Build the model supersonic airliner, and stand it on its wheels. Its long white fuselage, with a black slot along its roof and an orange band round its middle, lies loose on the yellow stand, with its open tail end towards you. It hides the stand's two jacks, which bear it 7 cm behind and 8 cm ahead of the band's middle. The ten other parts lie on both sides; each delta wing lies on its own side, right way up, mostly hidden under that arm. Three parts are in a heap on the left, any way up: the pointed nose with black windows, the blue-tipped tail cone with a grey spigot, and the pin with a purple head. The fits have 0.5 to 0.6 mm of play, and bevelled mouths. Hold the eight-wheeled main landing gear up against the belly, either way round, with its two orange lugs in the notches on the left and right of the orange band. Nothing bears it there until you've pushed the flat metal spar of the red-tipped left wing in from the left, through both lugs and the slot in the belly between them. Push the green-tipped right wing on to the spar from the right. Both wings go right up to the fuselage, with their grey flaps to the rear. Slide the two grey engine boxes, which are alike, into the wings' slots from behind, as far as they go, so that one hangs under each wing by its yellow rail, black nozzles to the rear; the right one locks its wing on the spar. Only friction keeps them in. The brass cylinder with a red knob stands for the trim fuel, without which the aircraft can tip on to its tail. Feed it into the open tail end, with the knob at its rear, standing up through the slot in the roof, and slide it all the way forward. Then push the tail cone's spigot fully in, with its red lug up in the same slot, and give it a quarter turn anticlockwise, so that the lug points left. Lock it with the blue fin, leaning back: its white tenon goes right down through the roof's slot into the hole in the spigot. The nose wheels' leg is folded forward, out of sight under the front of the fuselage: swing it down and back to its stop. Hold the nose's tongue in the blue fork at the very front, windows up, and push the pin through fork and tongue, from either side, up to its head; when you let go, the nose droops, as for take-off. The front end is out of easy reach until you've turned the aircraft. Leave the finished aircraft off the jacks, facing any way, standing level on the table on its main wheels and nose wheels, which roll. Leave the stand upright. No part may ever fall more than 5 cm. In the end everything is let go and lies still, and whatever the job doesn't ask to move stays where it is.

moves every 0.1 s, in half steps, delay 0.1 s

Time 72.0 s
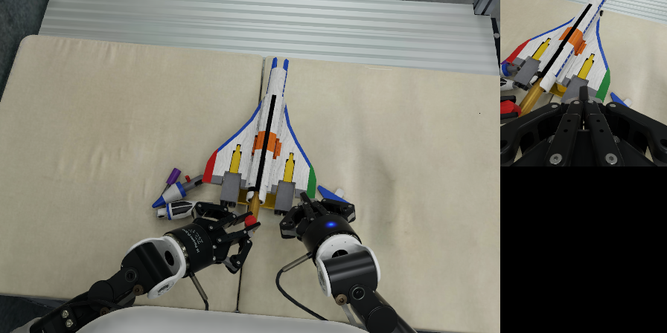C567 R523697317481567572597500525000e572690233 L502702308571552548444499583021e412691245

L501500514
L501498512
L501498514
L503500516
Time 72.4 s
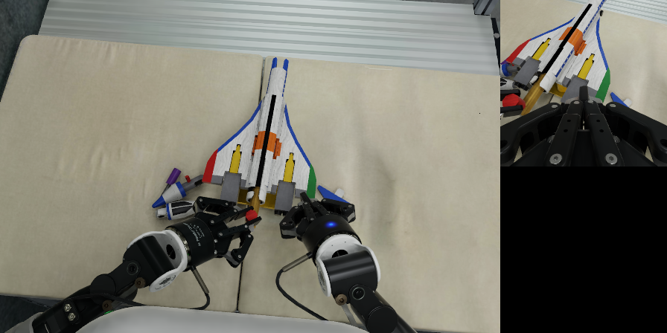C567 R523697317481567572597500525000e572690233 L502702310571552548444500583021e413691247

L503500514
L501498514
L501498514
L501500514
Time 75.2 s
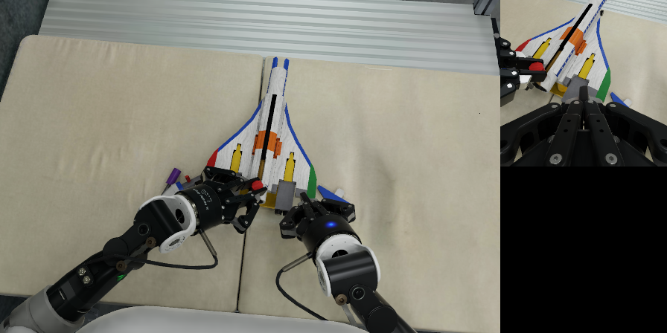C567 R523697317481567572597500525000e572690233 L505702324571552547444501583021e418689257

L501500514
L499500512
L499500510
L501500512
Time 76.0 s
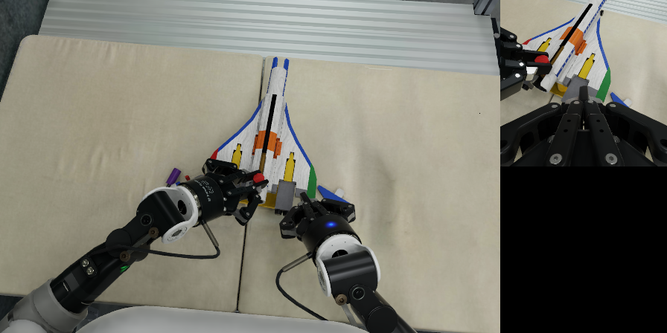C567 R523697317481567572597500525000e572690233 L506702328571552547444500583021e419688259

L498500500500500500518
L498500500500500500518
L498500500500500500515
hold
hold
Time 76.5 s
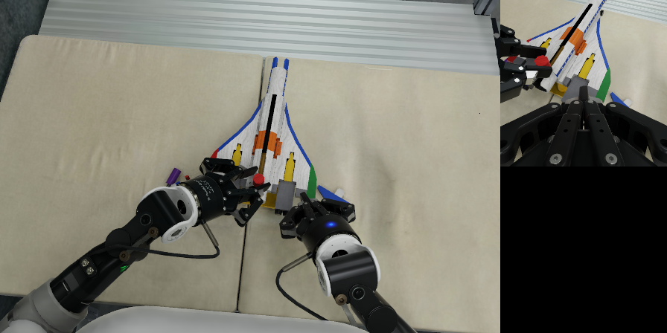C567 R523697317481567572597500525000e572690233 L506702328571552547444501583037e419688259

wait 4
L492490495
L481478487
L469472486498502504500
L461472485498504506500
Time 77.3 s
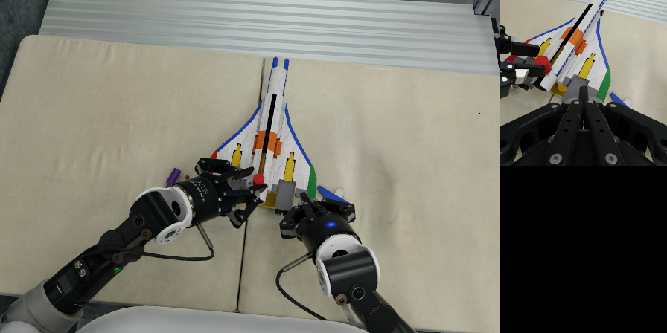C567 R523697317481567572597500525000e572690233 L503699326571552547445501584037e417688259

R476506504 L453478494497508514500
R452514508 L450490500492514523500
R434518507 L454490508494514521500
R431518510 L459492509495512518500
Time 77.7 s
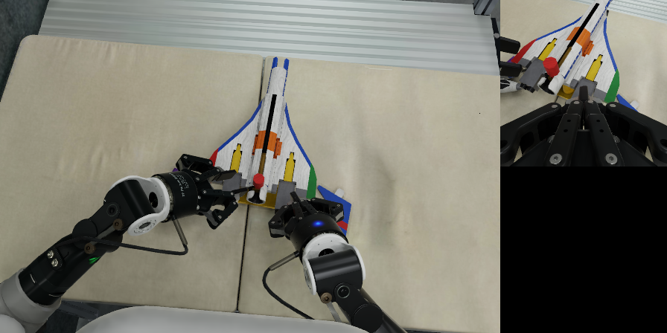C567 R518699318482567572597500525000e567691235 L494696323569562538452500588037e410683262

R437514509 L466496507495510516500
R442514507 L461502509494512521500
R442514507e465500519 L454508508492516525500
R464508503e485498517 L448524508492518527500
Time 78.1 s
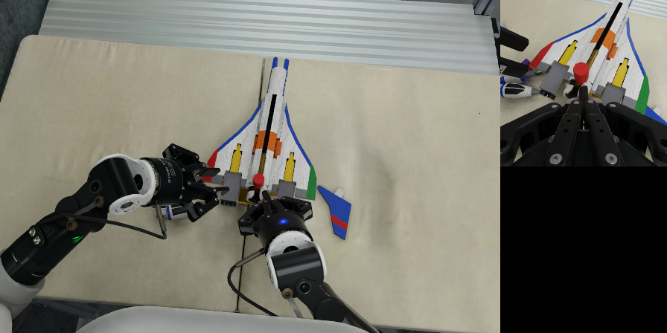C567 R505702319481567572597500525000e558693238 L486696324562574527462498592037e406677268

R488500503 L448540508492518527500
R500500506 L456554508492512521500
R501502510 L466560505493510517500
R503500512 L474556502495510514500
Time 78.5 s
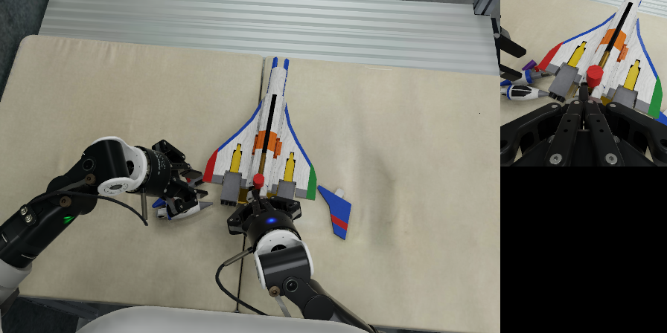C567 R502703320481567572597501525000e556692240 L477706325551584516473499596037e403673272

R503500516 L480558504497506512500
R504500522 L482564503497506510500
R504500524e512490523 L488568497495506508500
R507498536e511486531 L490566497495504506500
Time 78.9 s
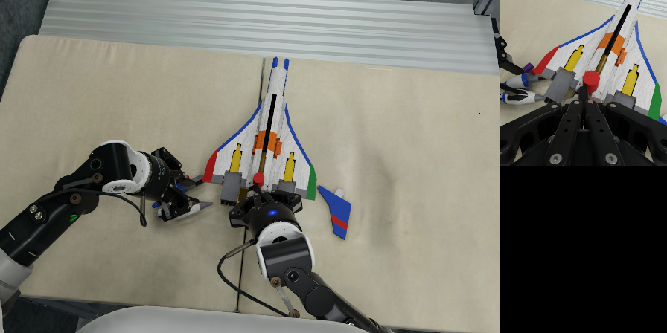C567 R503703324481567572597501525000e557691242 L472718326545589511478499598037e404673272

R512498547 L492564497496504504500e503494510
R512498553 L496538498e495484512
R510498555 L492508505
R510496555 L498498504
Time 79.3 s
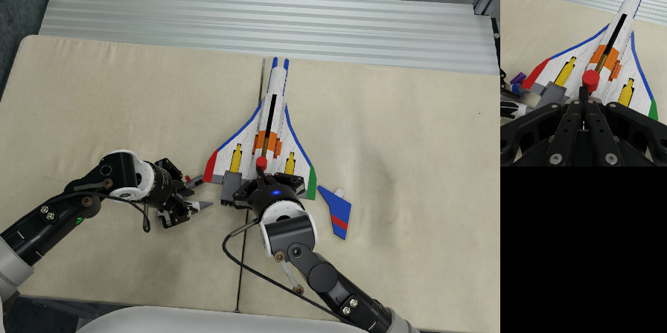C567 R505704333481567571597501525000e557689249 L471728325543590508481501598037e404672273

R510496553
R510496553 Le493484511
R510496553e503478538 Le491482513
R510496555e503476540 L496498504
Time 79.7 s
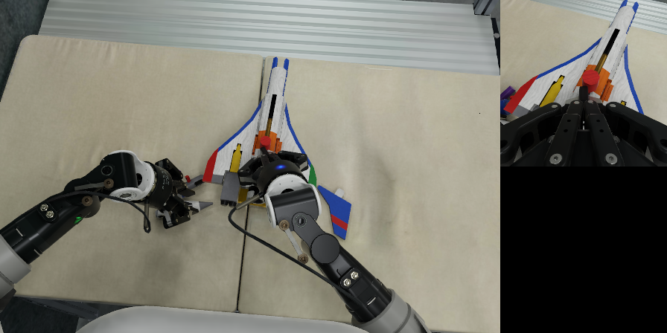C567 R506703343481567571597501525000e556686255 L471728325543590508481501598037e404671274

R512496555
R510496553
R508496550
R505496534 Le493482513
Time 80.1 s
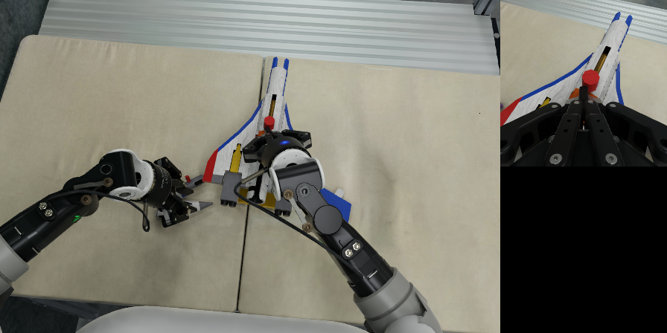C567 R509704354481567572597500525000e556681262 L471728325542590508481500598037e403670274

R504496528 Le491480513
R502498528 L494498504
R504496526e506482522
R504498520e508482519
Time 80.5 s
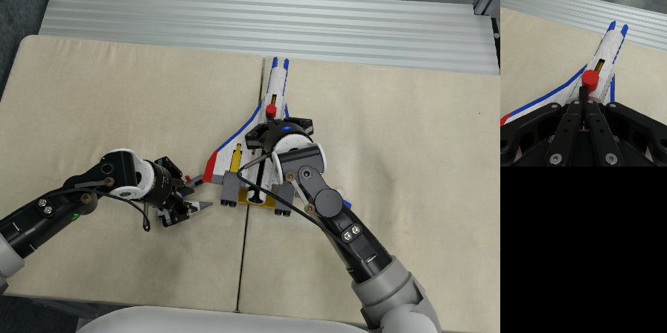C567 R509703360481567572597501525000e555678266 L471728325542590508481500598037e402668276

R507498515
R503500514
R501500514 Le495484510
R501498514 Le495484510
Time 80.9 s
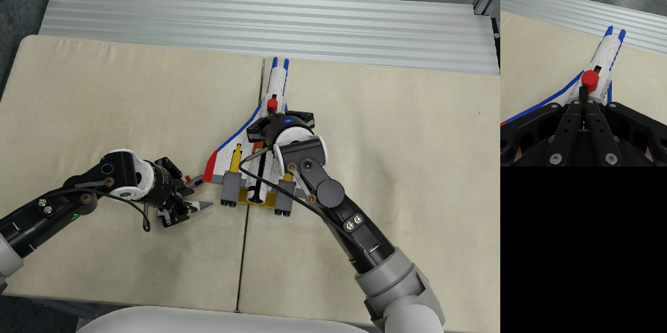C567 R510703363481567572597500525000e555676268 L471728325543590508481501598037e402668276

R501498516 L496496504
R501498512
R500498504e507492507
Re508494505
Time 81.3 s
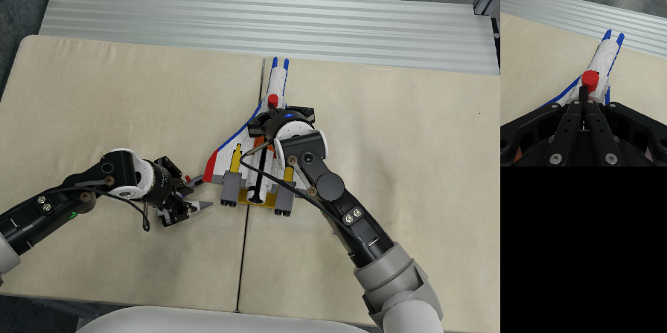C567 R510703365481567572597501525000e555675270 L471728326542590508481500598037e401666277

hold
hold
hold
hold
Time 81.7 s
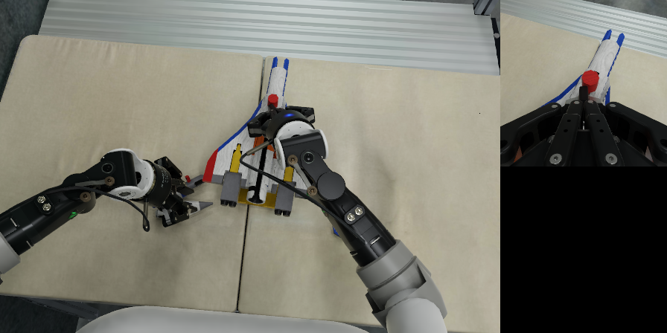C567 R510703365481567572597500525000e556674270 L471728325542590508481500598037e401666277

R500500506 L504510500
R501500510 L508520501
R501500514 L512532501
R503498516 L516538499
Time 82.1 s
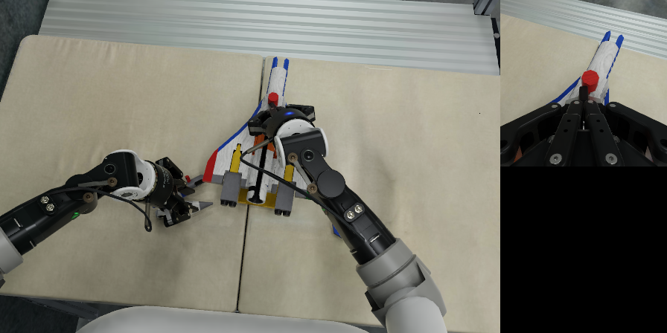C567 R511703367481567572597500525000e555674271 L471730326542590509480500598037e403667277

R503498514 L516536497
R503498514 L516530497
R501500510e505486512 L512522497e513498511
R501500508e507488509 L508514497e509492511
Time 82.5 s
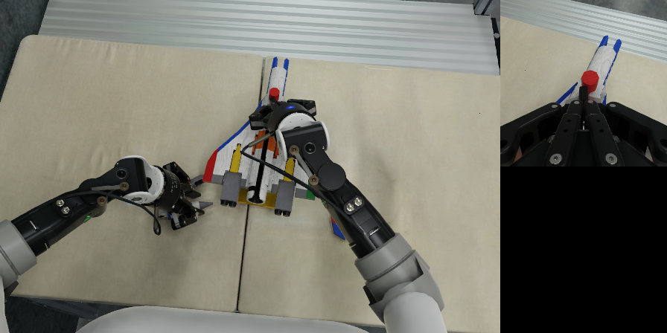C567 R511703369481567572597501525000e554672273 L474737326543590508480500598037e406669278

R504500506 L502504504
hold
R504496494 L502500500500500502462
R503490486 L502500500500500502462
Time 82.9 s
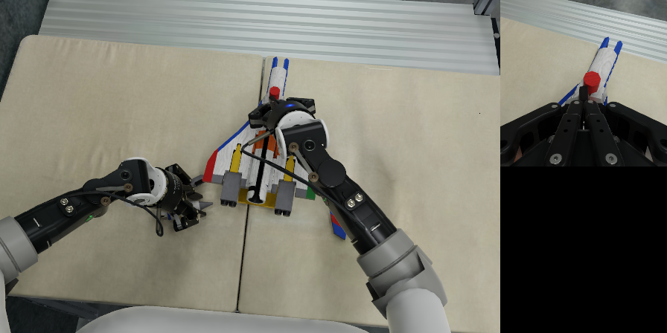C567 R511703370481567572597501525000e555671274 L474738326542590508480500598032e407668279

R506472475 L504500498500502500474
R512458469 L502500498500502500474
R531460465494500498500 L500500500500500500474
R547470460488504499500
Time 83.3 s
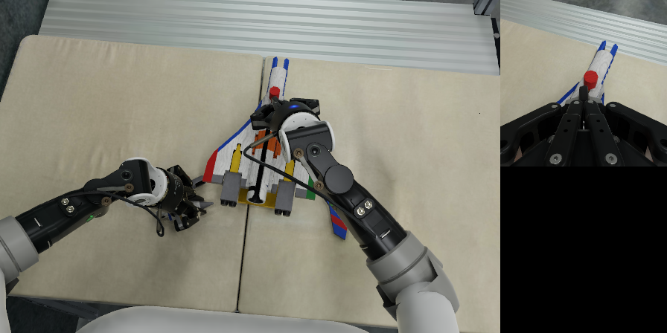C567 R513696364481568571597501525000e560671272 L475738326542590508481500598026e407668279

R538482475490504499500
R538500473488504499540 L502500498e499490508
R549510460480508500540 L504500498e499490508
R557514459480510498540 L502500498
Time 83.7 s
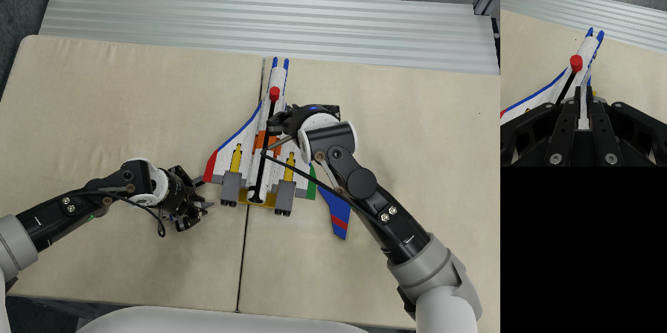C567 R521693357484574565597502522019e567670271 L475738326542590508481500598026e407667279

R551520458480508498525 L504500496
R548528454476508498512 L506500496
R545528458478508498500 L505500494
R541530457480510498500 L509502491
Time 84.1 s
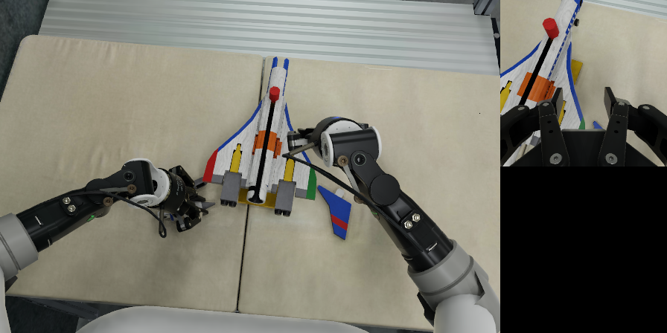C567 R531697349488584553599504516053e574670268 L476738326542590508481500598026e407667280

R540536451478510498500e537488489 L511502489
R535534457478508498500e538484493 L511502491
R537534461480508496500 L509502491
R535542455478508498500 L509502491
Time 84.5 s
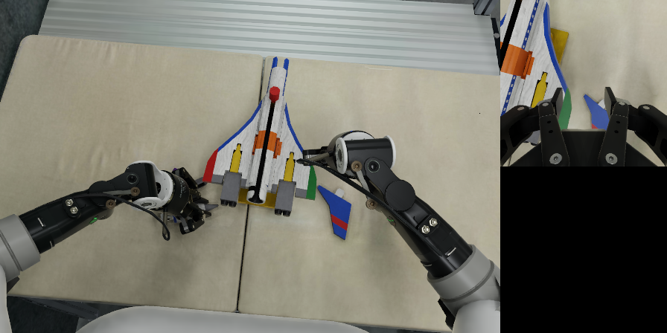C567 R539704340493591540600504509053e580668266 L478738324542590509481500598026e408668279

R531542455478508498500 L509502491
R527546456478508498500e522490494 L509502491
R522552454476508498500e520488496 L507502491
R527544462478508496500 L507502493
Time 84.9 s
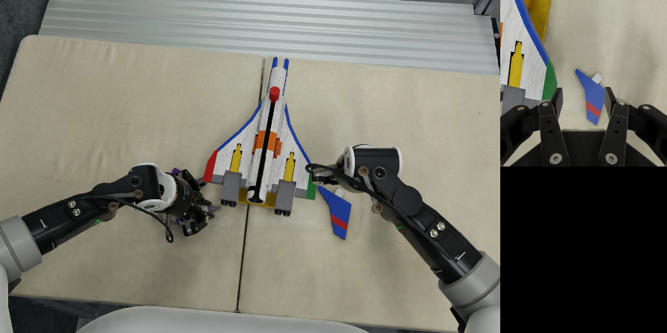C567 R544713330495597525600504503053e583668264 L479738323542590508481500598026e408668279

R517546463480508496500 L506502496
R511550463482508497500 L504502496
R505548465482506499500 L502502496
R504538470486504499500e504494504 L500502496
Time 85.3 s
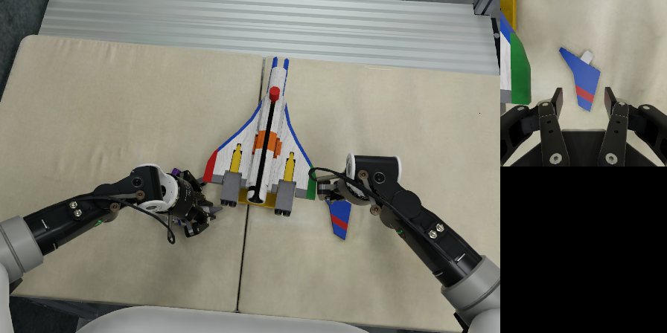C567 R547722324498599512600502496053e584668263 L480738323542590508481500598026e408668279

R503522482492502499500e509486507
R507516491494502496500
R501518490494504498500
R497520488494502500500
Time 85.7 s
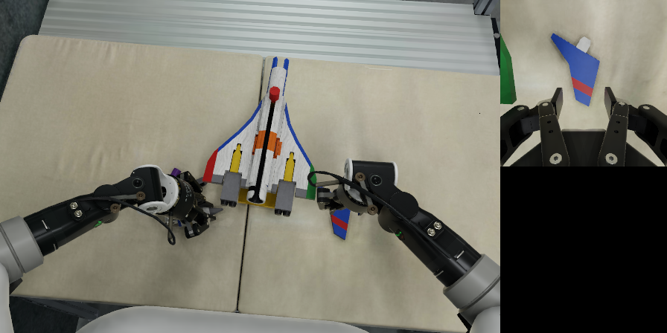C567 R548727320499600506600501494053e584667263 L480738323542590508481500598026e408668279

R497518488494502500500
R497516490e500494506
R499516490494502498500e503492508
R505512494
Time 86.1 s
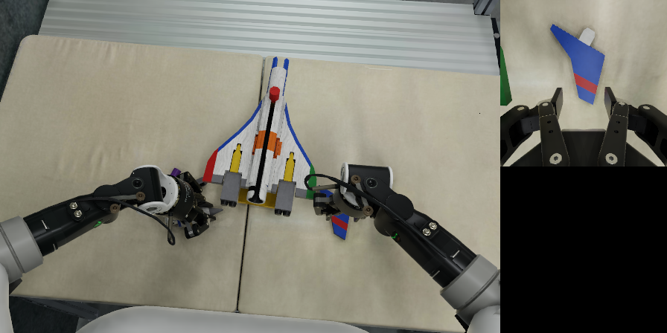C567 R547731318499600502600501493053e583668263 L480738322542590508481500598026e408668279

R499510492
R498508494
R500504496
hold
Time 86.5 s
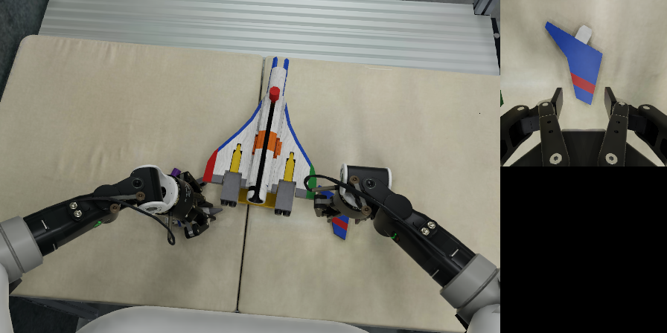C567 R547732317500600501600500492053e583668264 L480738322542590508481500598026e408668279

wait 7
R500514500498500500500 L500500500500500500514
R500526498 L500500500500500500511
R496534498 L500500500500500500508
R496536498
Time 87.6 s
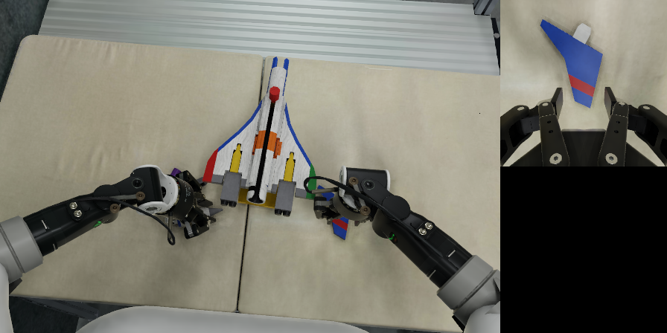C567 R548736317500600500600500492053e582669263 L480738323542590508481500598035e408668279

R496526498 L498490500
R498516500 L496480498
R498508502 L492474501
L490474503500498502500
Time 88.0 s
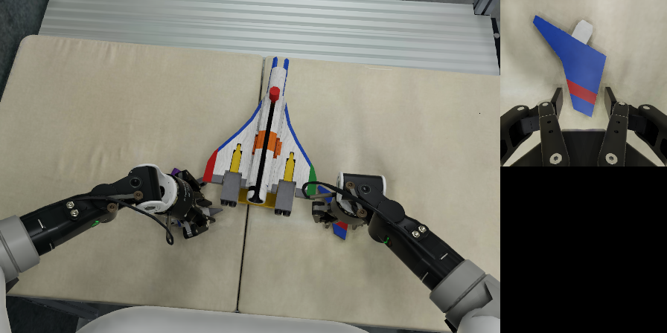C567 R548741317500600500600500492053e580671263 L479736322542590508481500598035e407667279

R496498502500498502460 L488472505500498504500
R498498502500500502460 L488468505500498504500
R500498504500500500460 L487474507501494510511
R500500502500500500466 L485480509501492514511
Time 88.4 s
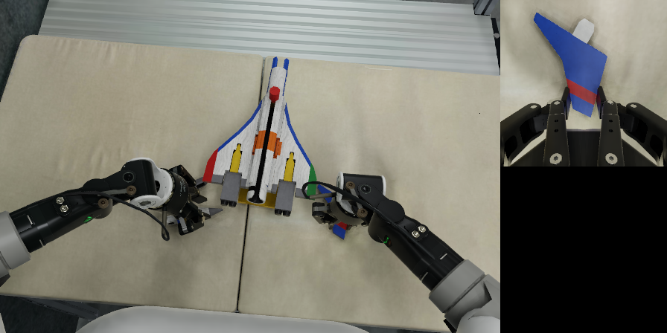C567 R547741317500600500600500493034e580671263 L477730322538592508479500598037e405665280

R498500500500500500466 L489484509501492514508
R498500500500500500466 L489486511503492516500
R498480500 L491488511501492516500
R500464500 L493490511501490518500
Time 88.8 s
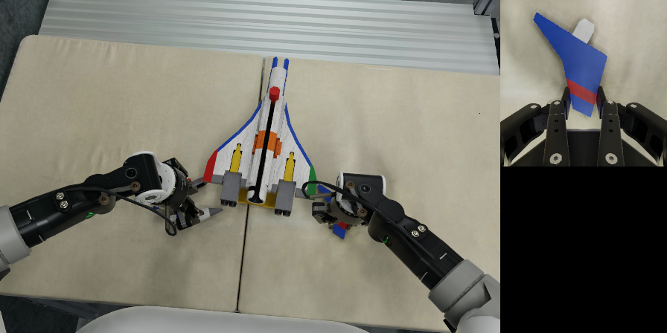C567 R547741317499600499600500492034e580671263 L473727324527596511472496596046e405663282

R500444504500502504490 L493492511501492516500
R498432504499504508490 L497492508501494514500
R500436506498506506490e527460516 L495494508501494512500
R498436504497508508490e528458518 L495496506501494512500
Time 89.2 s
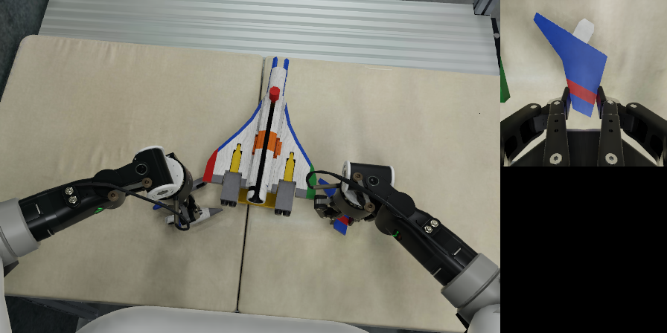C567 R546730316495600498599504491034e584667264 L471725326515598513467492594046e408662284

R498428506495508512490 L491496509501492514500
R496438506497508512490 L496496506503494512500
R493444507495512516490 L495496508503494514500
R486444501490514525490 L491496509501492518500
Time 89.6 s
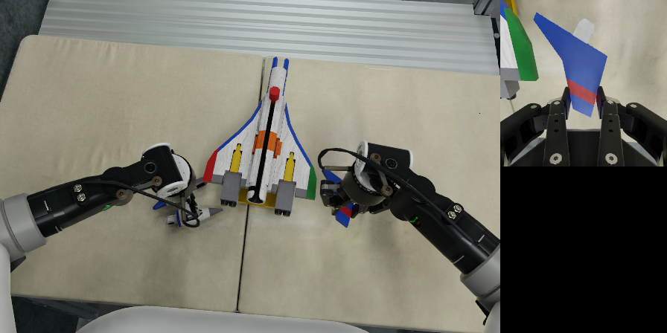C567 R545717316486599494598513484034e589660266 L469725328504599515463488592046e411661286

R486448503490516527490e520470504 L491496513501490518500
R488456503490518527490e522470504 L491500513501490518500
R495458506490518523490 L491504511502490520500
R490462505490518525490 L491506511502490520500e532480522
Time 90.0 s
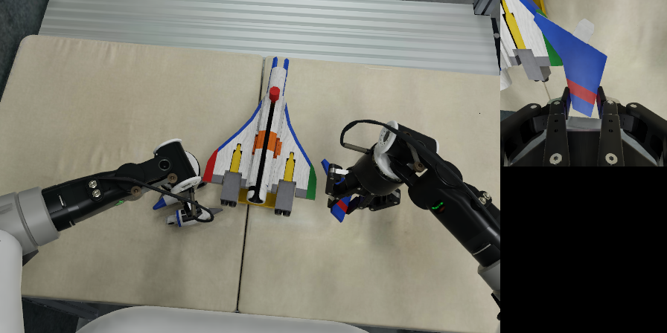C567 R541707316466593489591530472034e592656266 L466725330489598516458481589046e416660288

R486466501488518527490 L493506509501492516500e528478522
R486470499486518527490e511492493 L491502515503492516500
R486472501488516527490e514490495 L495508508501492514500
R492472505490516525490 L498510506501494512500
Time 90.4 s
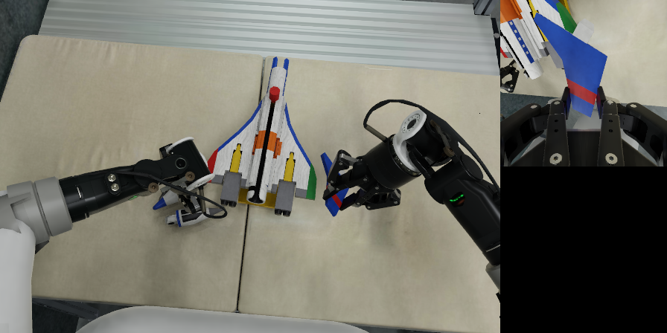C567 R537700316446583486579545458034e593656265 L463726332476596515454475585046e421658291

R488474503488518527490 L500506504500498506500e515484511
R486478499488518527490 Le505478512
R484480499488518527490e509506487 L498494506
R484480499486518527490e509502487 L500498502
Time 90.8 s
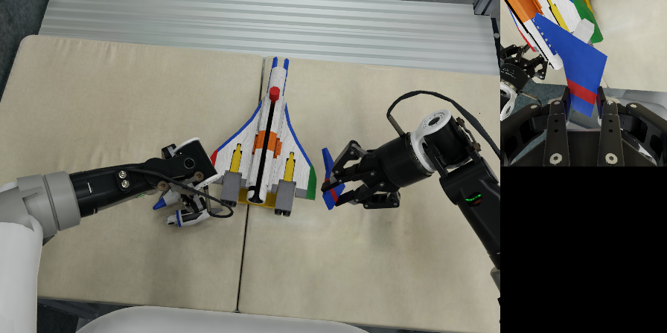C567 R534694317428569488563555445034e594658263 L463727333472595515454473584046e424656293

R492482501488516523490
R488482501488516525490
R484484499488516527490 Le503482510
R484486499486518529490 Le503478510
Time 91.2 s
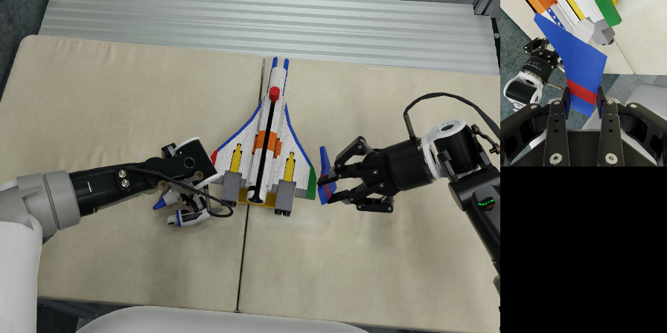C567 R531689317416553492544560433034e595660260 L463728332472595514453474584046e424655293

R484488499486518529490e504516480 L500494506
R486490499488516527490e506512479
R492492501488516523490 L500502496
R486490501486518527490
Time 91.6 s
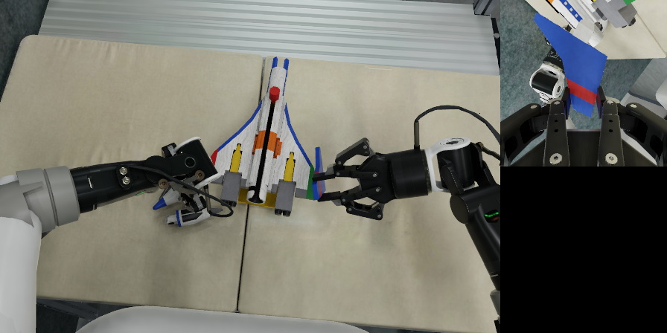C567 R528686317406534499523561424034e594665255 L463727333472595515454473584046e425653294

R484492497486516527490 Le503480510
R486496497488514527490e500516476 Le505480510
R490498499493510517490e513498487 L500496506
R496508498491510513490 L502500500
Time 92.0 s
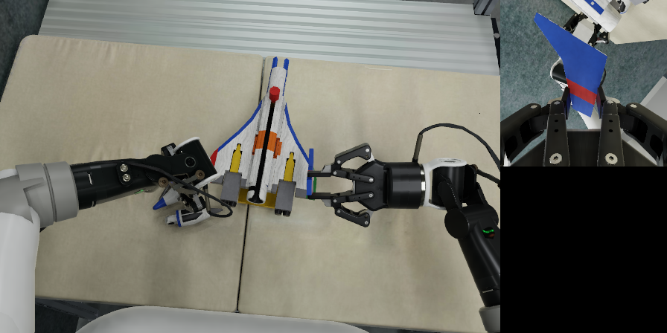C567 R524684317401515508502556418034e592671251 L463727333472595515454473584046e425651295

R490502499490512521490
R492506499493510517490
R494506500495508512490e507500489
R492506503493510515490e509496491
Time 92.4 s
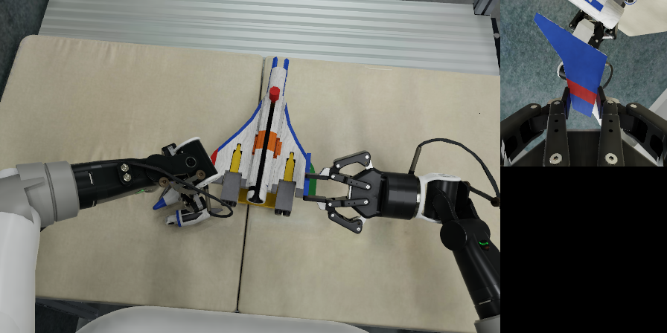C567 R523684317401504514490552415034e591673247 L463727333472595515454473584046e425651295

R498510500495506506490 Le504486506
R500506498 Le504486506
hold
hold
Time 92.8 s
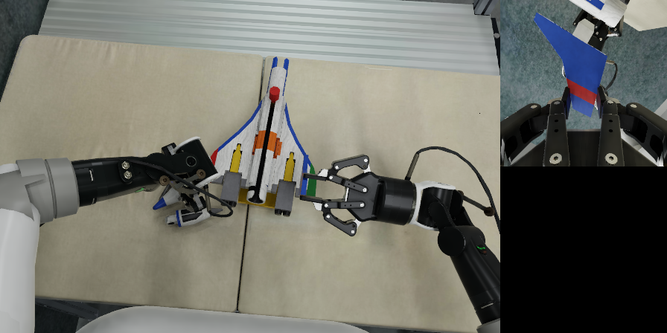C567 R522685317402500517485549414034e592673247 L463727333472595515454473584046e426649296

L500502496
hold
hold
hold
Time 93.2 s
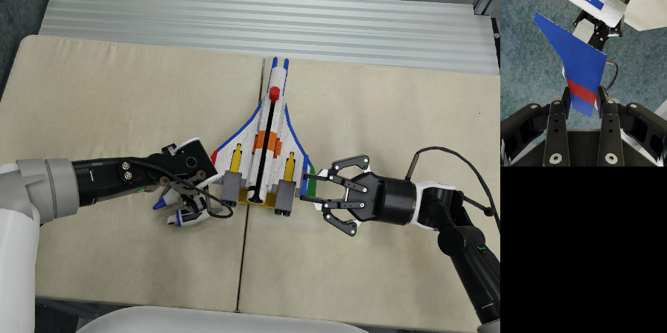C567 R522685317402500518485549414034e592673246 L463727333472595515454473585046e426649296

hold
hold
L498510500500502500500
L496520498500504498500
L494532498
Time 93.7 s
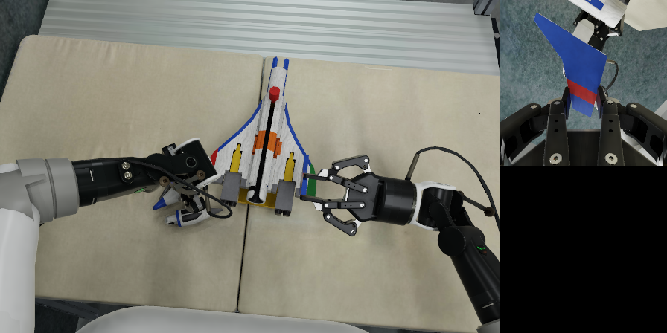C567 R522685317402500518485549414034e592673246 L463728333473595515454473585046e426649296

L490540499500504500500
L492538499
L492532499
L496522500
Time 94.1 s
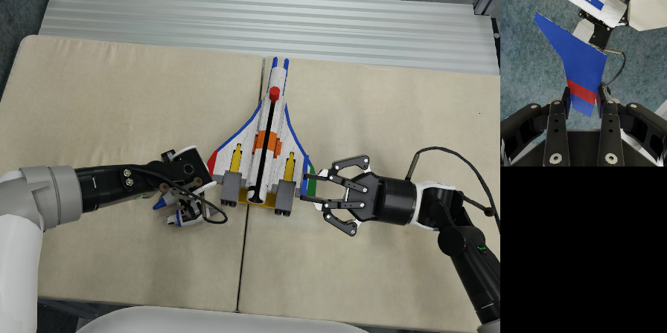C567 R522685317402500518485549414034e593673246 L462735333474595516456473586046e426653295

L498516500
L500508500
L500504498
L500502498500500500460
